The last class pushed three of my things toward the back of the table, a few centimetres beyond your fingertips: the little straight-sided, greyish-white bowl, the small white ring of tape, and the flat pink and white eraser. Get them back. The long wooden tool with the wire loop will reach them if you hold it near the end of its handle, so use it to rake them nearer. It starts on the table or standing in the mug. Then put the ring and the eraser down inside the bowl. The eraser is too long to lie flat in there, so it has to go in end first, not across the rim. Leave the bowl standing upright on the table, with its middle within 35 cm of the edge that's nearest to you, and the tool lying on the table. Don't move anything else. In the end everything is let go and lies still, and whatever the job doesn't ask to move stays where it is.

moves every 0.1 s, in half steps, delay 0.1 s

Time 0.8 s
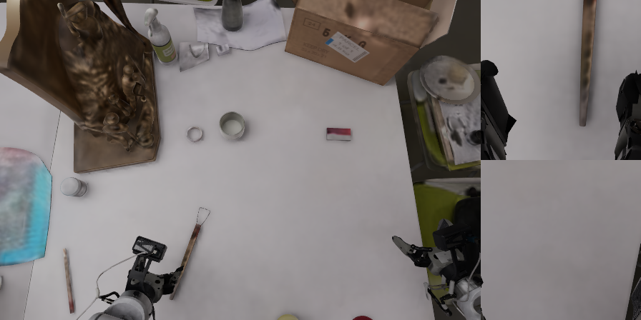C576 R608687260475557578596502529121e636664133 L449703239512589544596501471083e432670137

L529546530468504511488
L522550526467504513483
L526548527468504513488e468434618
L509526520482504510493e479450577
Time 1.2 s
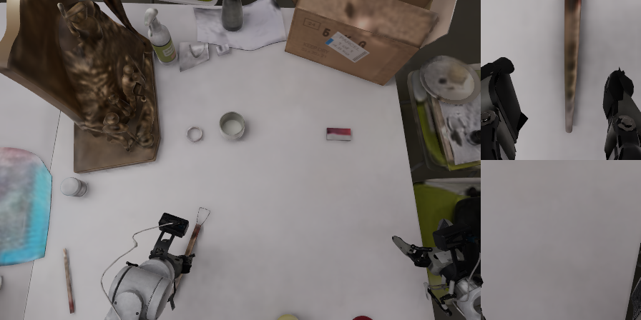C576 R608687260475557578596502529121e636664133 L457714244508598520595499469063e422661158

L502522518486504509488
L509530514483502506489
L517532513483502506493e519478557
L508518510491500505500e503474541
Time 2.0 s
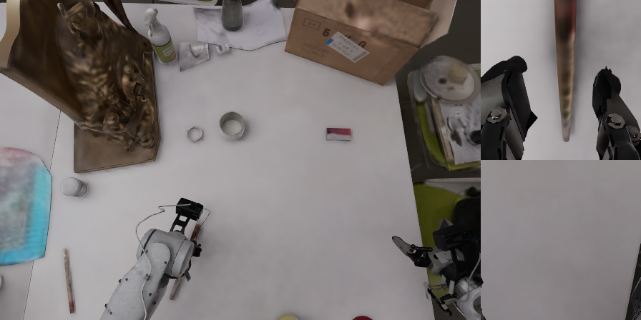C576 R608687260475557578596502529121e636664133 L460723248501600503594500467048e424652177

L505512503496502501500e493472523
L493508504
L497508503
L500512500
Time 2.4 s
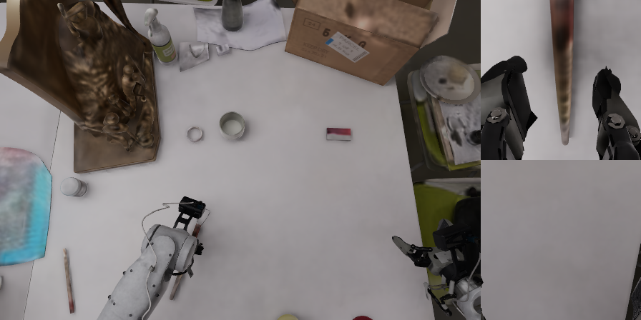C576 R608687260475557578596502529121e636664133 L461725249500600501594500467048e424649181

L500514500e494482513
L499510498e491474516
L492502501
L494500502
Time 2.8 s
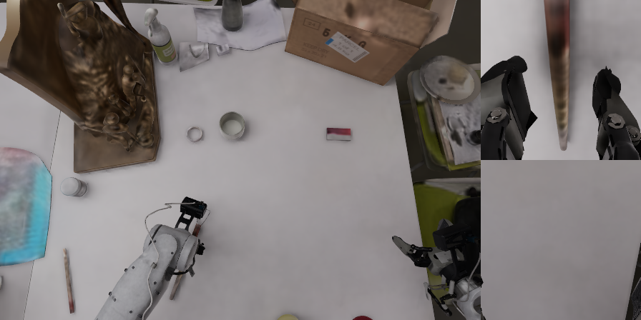C576 R608687260475557578596502529121e636664133 L461727249501600500594500467048e423646182

hold
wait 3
L500504500
L500508500
L501512497
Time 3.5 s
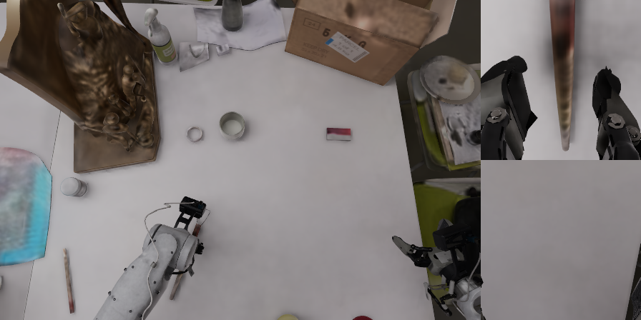C576 R608687260475557578596502529121e636664133 L461727249500600501594500467048e423646182

L503514497498498501500e499488511
L503514497e498484511
L496510501
L498510501
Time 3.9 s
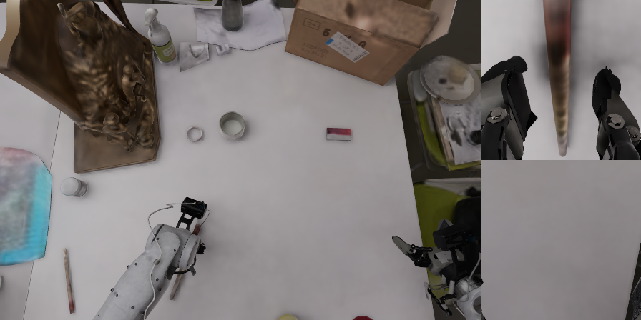C576 R608687260475557578596502529121e636664133 L461730249500600500595500467048e423645184

L500512500
L502512499
L501514497e498490507
L501514497e498488507
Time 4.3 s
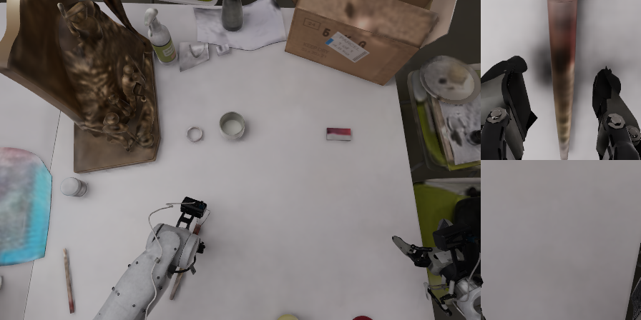C576 R608687260475557578596502529121e636664133 L461732249500600500595500468048e424645184

L496510499
L498510501
L500512500
L501512497
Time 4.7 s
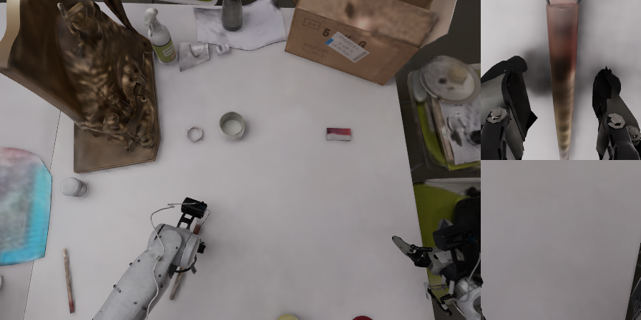C576 R608687260475557578596502529121e636664133 L461734249500600500595500468048e424644185

L500500500
hold
hold
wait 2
R475500494508488493495 L503502497500500500460
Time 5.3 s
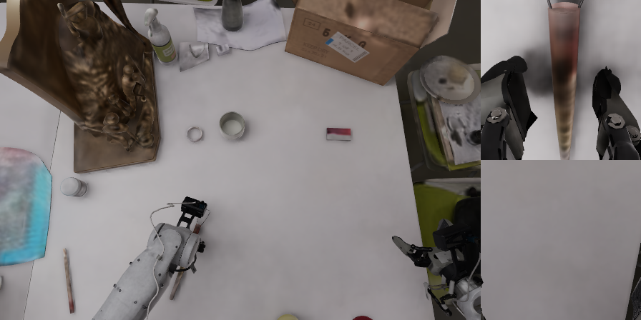C576 R608687260475557578596502529121e636664133 L461734250500600500595500468048e424644185

R451500487516478486495 L504502492500500500460
R439506481518472483491 L504502492500500500466
R439506481516472484494 L503502495500500500481
R439504481516474484491 L501502497500500500481
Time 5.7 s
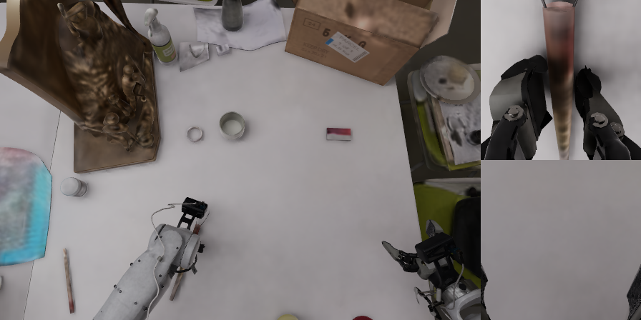C576 R601687258470551580591490541115e637663131 L461734249500600500595500468020e424644185

R439502481518472483494 L501502497500500500481e496488506
R438504479518472483491 L502472499498496501490e488476508
R440506480516474484494 L500442500499494503490
R461504486510484492500 L503450509
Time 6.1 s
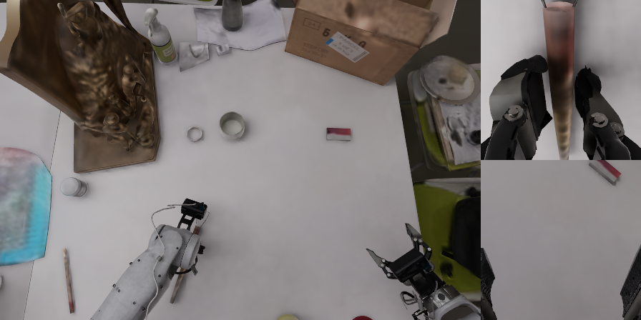C576 R587687254459544580577471556103e638661129 L461731248499600499595500470020e423641186

R462502487510482492494 L508454512499490504490
R449502486516476484494 L511448509494480508490
R439504483518472483491 L522444520493474511490e525464542
R437502481518472485494 L522450522491470511490e534460550
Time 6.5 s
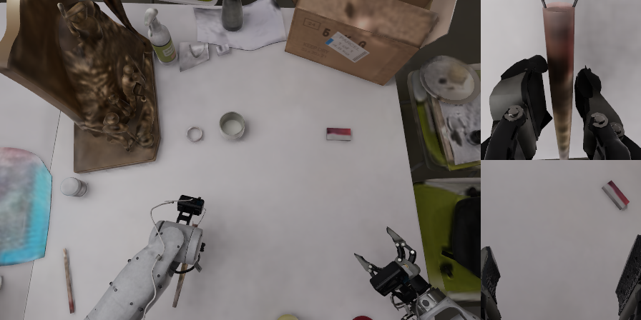C576 R578687252451540577565458563095e639660130 L463721249495600495598504481020e424637189

R439502483518472483492 L515452525492468515490
R439502483518472483494 L514454523492466515490
R442500484518474483491 L518458521490468514490
R441502482518474483494 L516456522490468514490
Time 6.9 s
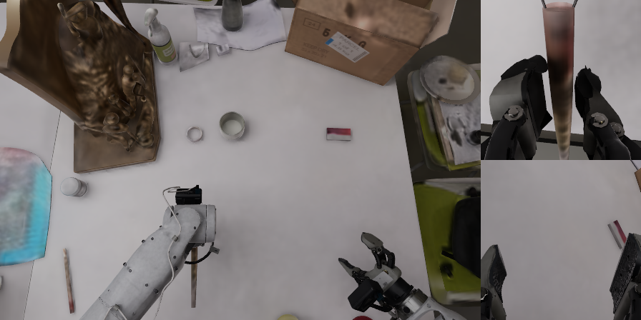C576 R565687248441537572546442567086e641659133 L467713251488598484599513505020e432630199

R439502483518472483492 L511462526494466513490
R440502484518472483494 L509470527496466508490
R442500486518472485491 L511486521496466499490
R442500484518472485494 L513494519497464492490
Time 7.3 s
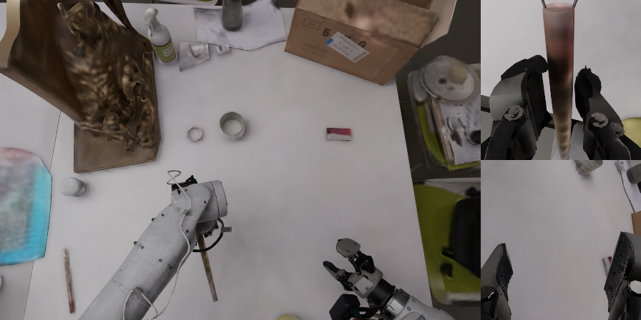C576 R553688244431535564524429566076e641660139 L471706255488596475594519528020e441621206

R442502484520474483491 L514504516498464488490
R440500484520472483494 L518508515499464485490e504504501
R439500483518472485491 L520510514499464484490e502504499
R440498486518474485494 L510510516500464487490
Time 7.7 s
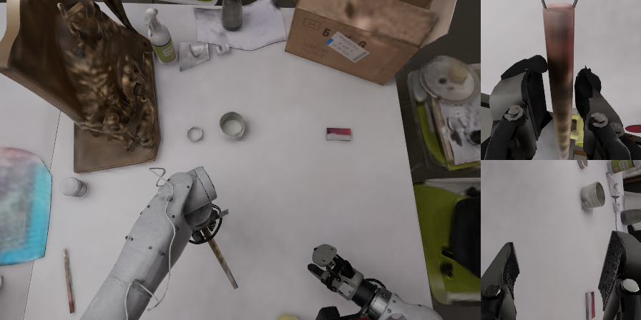C576 R542688241425536555504419559067e640661144 L474707257503596472586512549020e444622206

R440500484518474483492 L514510516499464485490
R440498484518472483494 L517510513499464484490
R444498485516474486491 L506508513499470490490
R453498491515480489494 L496506512501476496490
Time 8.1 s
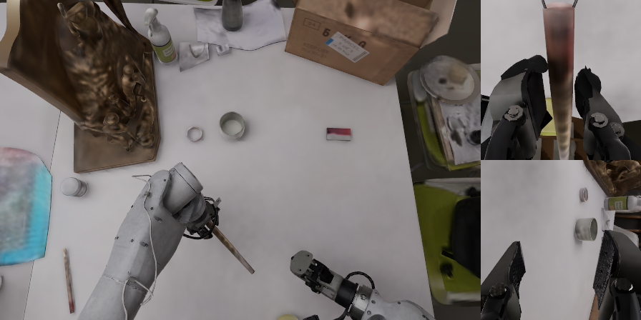C576 R529688237419539543482412545056e636663153 L479709260523594474570502571020e444622206

R461500492512484492500 L493506511502484499490
R479500494507490496500 L497502505500492500490
R484500495504492494494 L501500502499496498490
R482500496506490494494 L503498503
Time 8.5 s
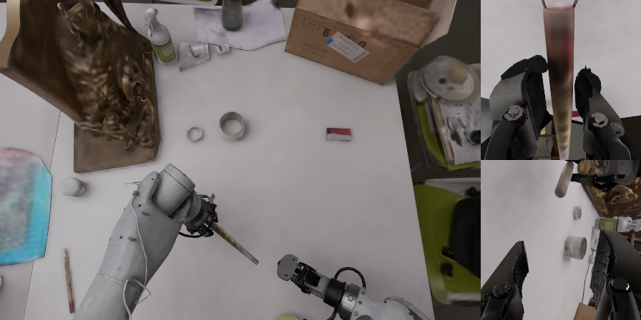C576 R522688236417541538472411536051e634664158 L479710262528593477563501578020e444619207

R479498494507492496500 L501500504499496498490
R484500497505494496500 L501500504
R486500496503494497500 L503500503499496498490e503488503
R491500499 L504498501e503484503
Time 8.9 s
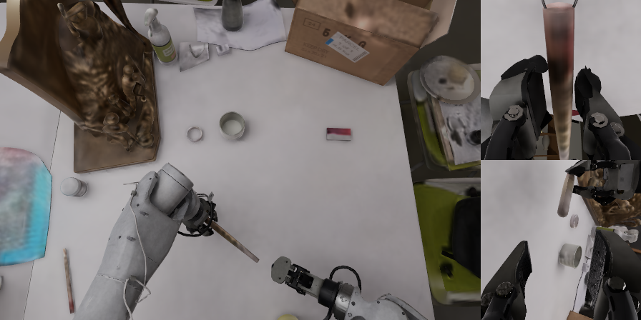C576 R519688235417542536468410531046e633664161 L479711262529593477561501579020e444619207

R491502497501496497500 L494498502
R491502497503494497500
R489500498503494497500
R493500498
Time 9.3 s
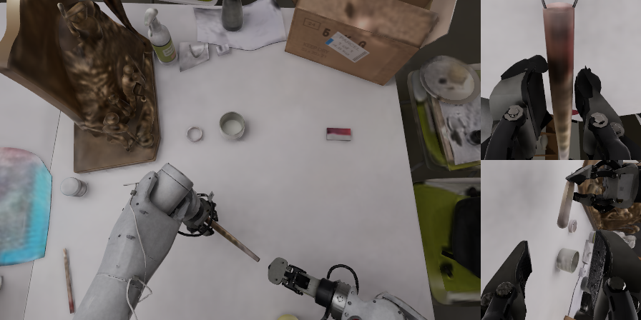C576 R517688234416543533465411528046e632664163 L479710262529593477560500580020e445618207

hold
hold
hold
hold
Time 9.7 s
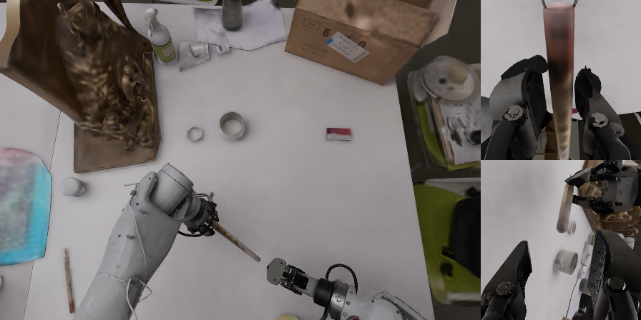C576 R517688234416543533464411527046e632664163 L480710262530593477560500580020e444618207

R481514513
R465526527499500498500
R473518520
R477512518
R474516522
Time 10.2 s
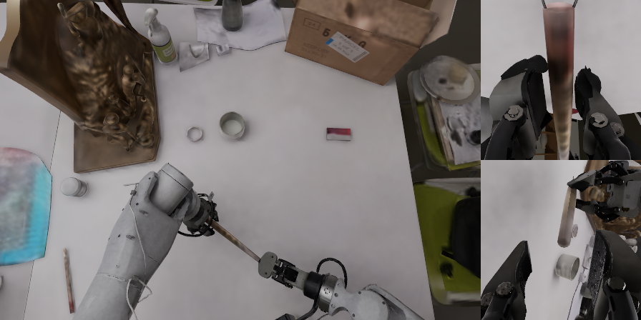C576 R512692238416544533463411527046e626667167 L479710262530593477560500580020e444618207

R471514520
R481508513
R487506511
R487506511
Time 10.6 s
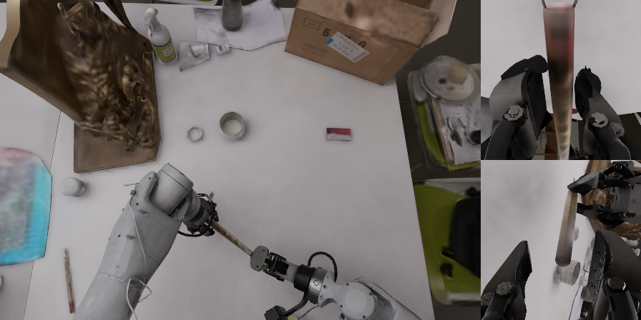C576 R507694241417544533463411527046e622668170 L479710262530593477560500580020e444618207

R487506511
R488504508
R488504508
R490504508
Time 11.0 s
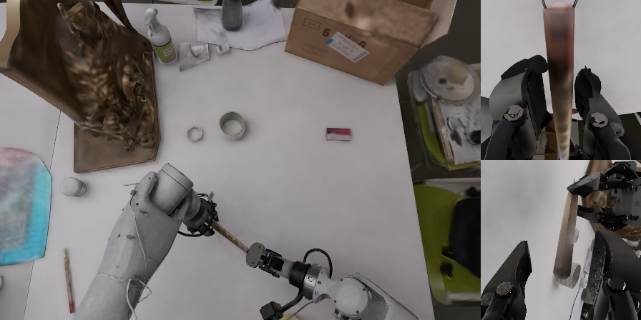C576 R505696243417545533463411527046e619669172 L479710262530593477560500580020e444618207

R492504507
R492504507
R493502504500500500460
R497500503500500500460
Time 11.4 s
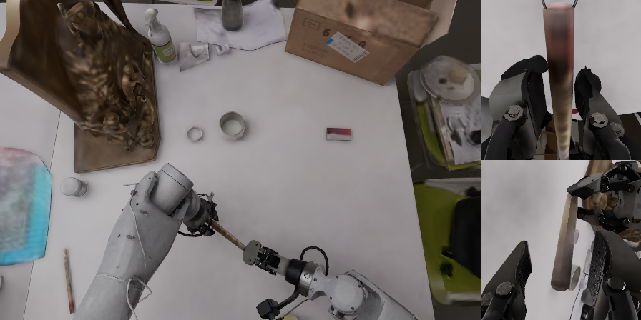C576 R503697244417545533463411527040e617669173 L479710262530593477560500580020e444618207

R501500502500500500468
R501500502500500500482
R501500502500500500482
R501500502500500500482
R501500502
R500500500
R500502500
R500502500
R502500499 L500502500500500500531
L500502500500500500531
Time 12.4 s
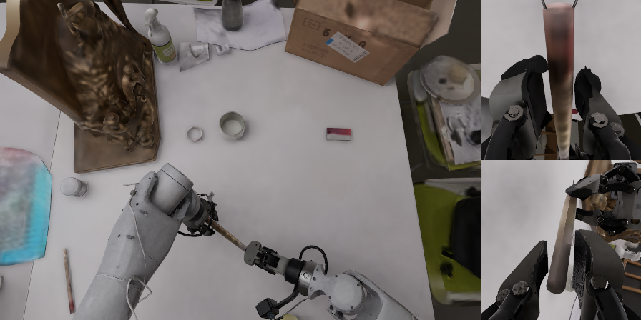C576 R503697244416544532463411527019e617669173 L479710262530593477560500580023e444618207

L500500500500500500525
L500500500500500500507
hold
hold
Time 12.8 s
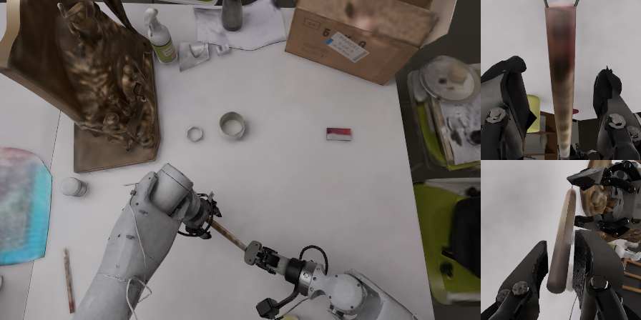C576 R503697244416544532463411527019e617669173 L479710262530593477560500580050e444618207

hold
L489472506
L480446511503500501500
L480450515
L478454503507506502500
L468450494512510504500
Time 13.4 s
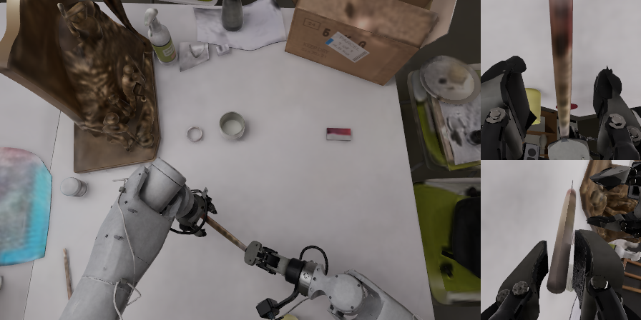C576 R503697244416544532463411527019e617669173 L476702264529593479561499580050e440612206

R519494519495508497490 L458448487520514508500
R540486537490514495490 L461454473524520509500e426426457
R550478547492518496490 L463460464526524508507e428428448
R548478549492518496490 L452464459527524512507
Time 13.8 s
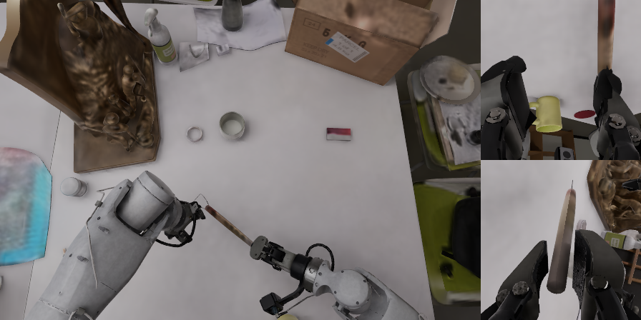C576 R507696247419548534463413533019e618669173 L469694261523597488568493573050e429602201

R547480545491516497490 L454466458529522511507
R548478549491518497490 L459464459528524509500
R551480550492518494490 L459464459528524509505e445458426
R550478547492518494490e513480521 L457466462528522509500e450462422
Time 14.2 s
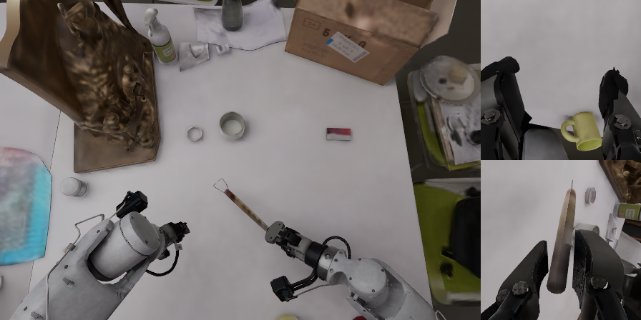C576 R517692257426553541465417544019e619668174 L459688254514599506580486558058e414593188

R548478547491518497490e515476525 L455468460529522511505
R550480549492516494490 L457468460528522509500
R550480549492516494490 L461474458526524508500
R548478549492518494490 L461480460528522509500
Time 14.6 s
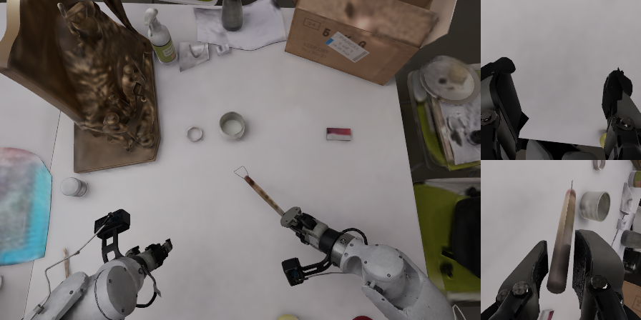C576 R529689267434560546469423556019e621664178 L447681246507596528591482537064e402590167

R546478548491518497490e510470530 L461486458528522509505
R546476548491518497490e515462533 L464490457528522507505
R555480551491518492490 L465490459527520506506
R550480549492516494490 L468490460527520506500
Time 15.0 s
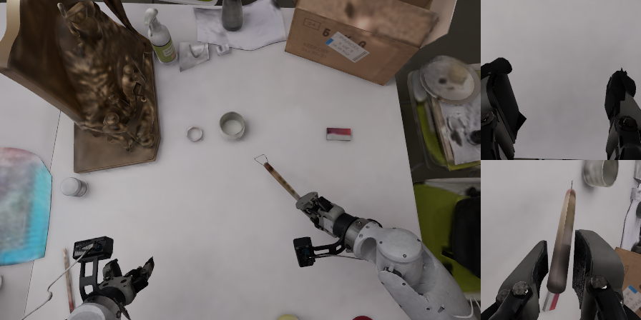C576 R539685276443566549474429565019e622659183 L437678238505589546598486517069e395604143

R546478548492518496490 L464490463529520505505
R550478547492518494490 L460492463529520505500
R550480547490516495490e516446535 L455494460528518507505
R553480550489516493490e512444536 L452494459528518509500
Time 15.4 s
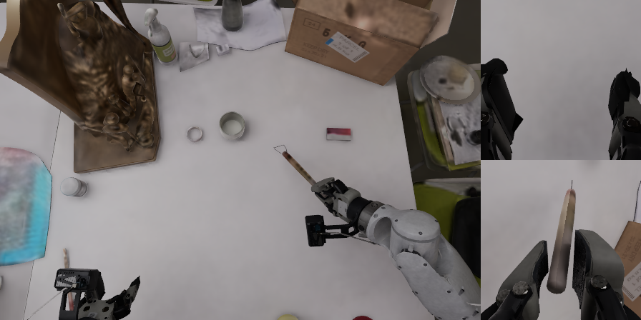C576 R548681285450571550481435573019e623653189 L430676231509577563599490497075e401627116

R555478551491518492490 L457496462524516509505
R552478548492518494490 L461498467520514508500
R548480547492518494490 L471496478515510506500
R548480547491518492490 L475500483509504503500
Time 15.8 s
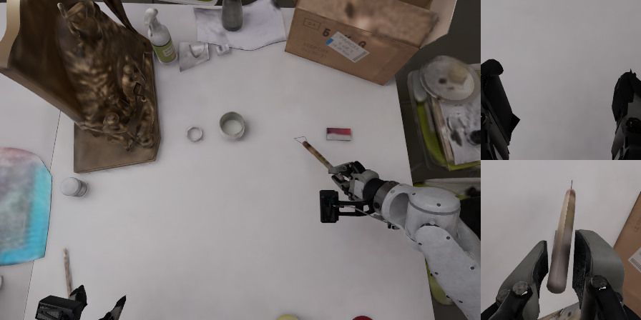C576 R559678294460577550488442580019e624643195 L423675225514566574598499482080e411631099

R548478547490516495490e494440534 L487498494
R550476547490516495490e492436532 L493500498e499490496
R553476550491518492490
R547478545494516494490
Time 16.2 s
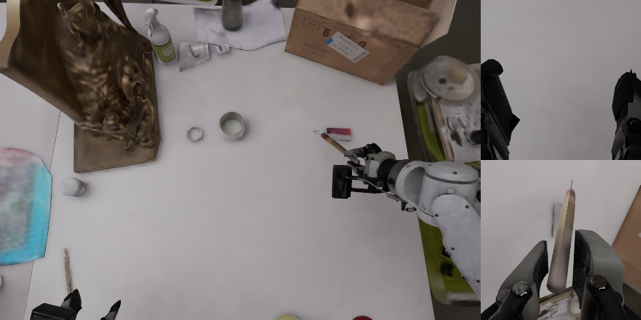C576 R569675303469582548496449586019e622633201 L420675223515564575598500481080e413631096

R529484530496510495490
R525492523497510497490
R522498522495508497490
R524500521495508497490e484464514
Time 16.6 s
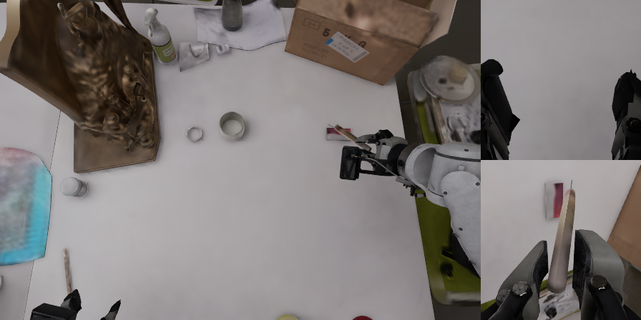C576 R576673309475585547502452588019e619626205 L420675223514564575598500481080e413630096

R515498514497506497490
R510502511
R508508510499502498490
R509510508e494480506
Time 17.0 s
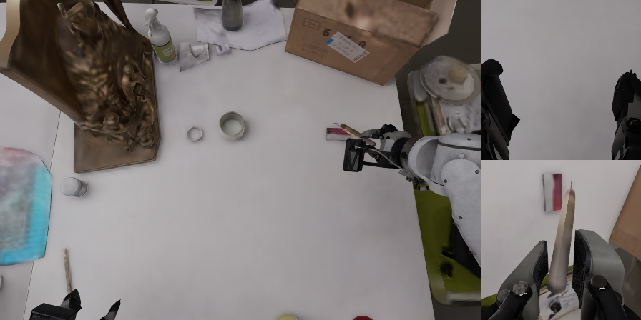C576 R578673311477586546504454589019e616622207 L420675223514564576598500481080e413630096

R504508507497502499490e496476506
R511502507
R504504505
R498508501
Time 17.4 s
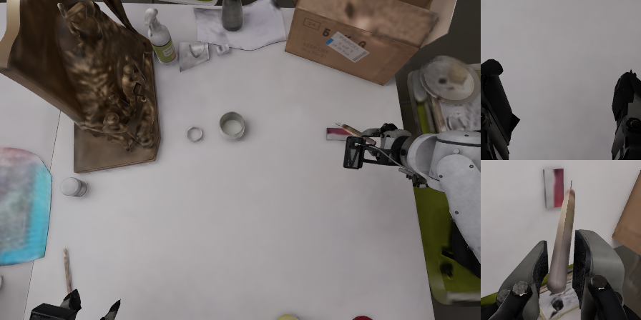C576 R580675312479587545505455589019e615619208 L420675223514564576598500481080e413630096

R500512500e504488499
R500508500e504482501
R507500502
R503496503
